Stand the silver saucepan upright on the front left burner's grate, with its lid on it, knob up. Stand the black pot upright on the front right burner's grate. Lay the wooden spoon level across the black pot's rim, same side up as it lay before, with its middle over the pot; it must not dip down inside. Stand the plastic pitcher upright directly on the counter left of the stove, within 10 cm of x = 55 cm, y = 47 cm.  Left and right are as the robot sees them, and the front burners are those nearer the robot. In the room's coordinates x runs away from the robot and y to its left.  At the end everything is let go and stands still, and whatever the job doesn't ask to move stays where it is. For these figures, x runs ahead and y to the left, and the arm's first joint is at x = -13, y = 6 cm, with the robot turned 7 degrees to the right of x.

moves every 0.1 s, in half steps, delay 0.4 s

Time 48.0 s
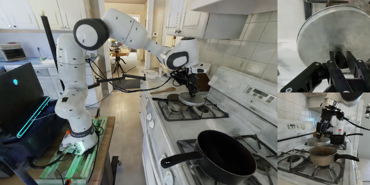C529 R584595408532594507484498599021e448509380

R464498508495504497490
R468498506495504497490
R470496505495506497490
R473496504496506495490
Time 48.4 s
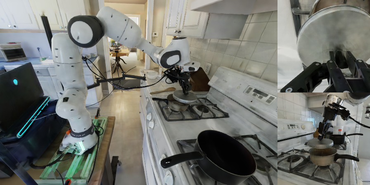C529 R576596414532594507484498599021e443507381

R475496500496506495490
R475496500496504495490
R475498500496504495490
R478498500496504495490
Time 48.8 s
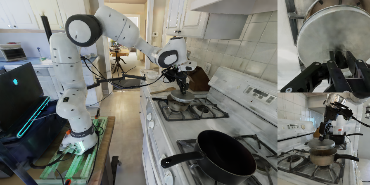C529 R573596417532594507484498599021e441506381

R481496497496506495490
R485496494495506497490
R489496492496504498490
R489496492496504498490
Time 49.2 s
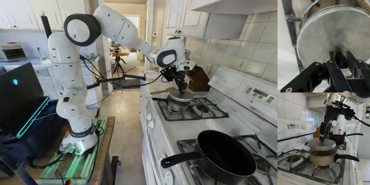C529 R572596418532594507484498599021e440505381

R489496490496504498490
R489496492496504498490
R490498493
R495498497
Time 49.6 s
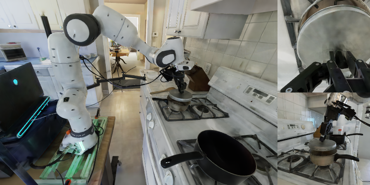C529 R571596419532594507484498599021e439505381

hold
hold
R504502497
R504502497
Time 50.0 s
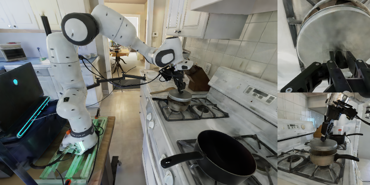C529 R570595418533594505486500599021e438505380

R503502499
hold
hold
hold
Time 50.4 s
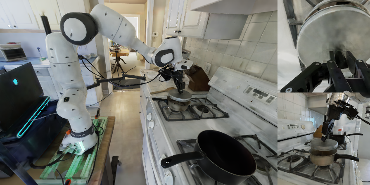C529 R569595418533594505486500599021e437505380

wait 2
R505512503505500503490
R506520505510500507490
R508522506511500508490
R509524509511498508490
R509522509509498505490
R509520509507498504490
R509518509506496501490
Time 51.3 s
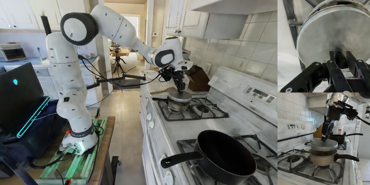C529 R569596417533594505487499599021e438505380

R509518509506496501490
R507518508506496501490
R503514508505498503490
R503510508505498503490
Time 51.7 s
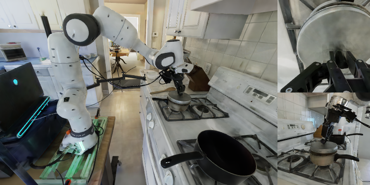C529 R569599417531595507488497599021e439505381

R503506506505498503534
R503504506505498503534
R503504506505498503534
R503504506505498503525
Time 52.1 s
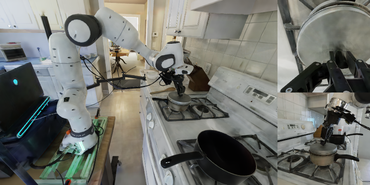C529 R570601418531595507488496599021e440506381

R503504506504498502516
R504502502502498501508
R504502502
R504500500
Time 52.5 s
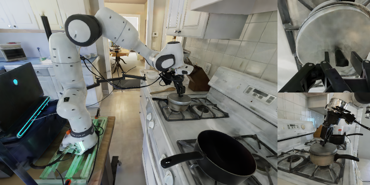C529 R570601418531595508488496599043e440506381

R504500502
hold
hold
hold
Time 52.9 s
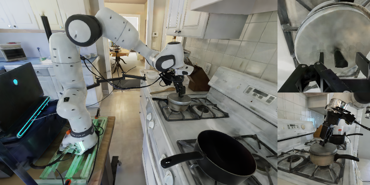C529 R570602418530595509487494599055e441506381

hold
hold
hold
hold
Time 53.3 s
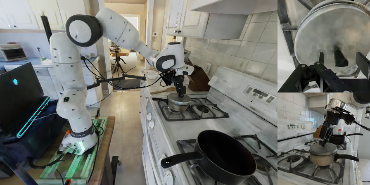C529 R570602418530595509487494599055e441506381

hold
R500462500500500500515
R500426500500500500515
R493408514498498504526
R482404526499496506517
R471444550496492512513
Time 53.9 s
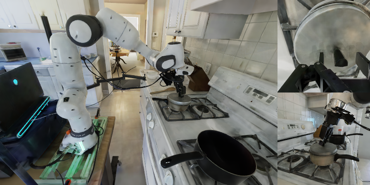C529 R570602419530595510487494599056e441506381

R465484567493488514508
R464516581491486518500
R469534585490486519500
R476540585488486519500
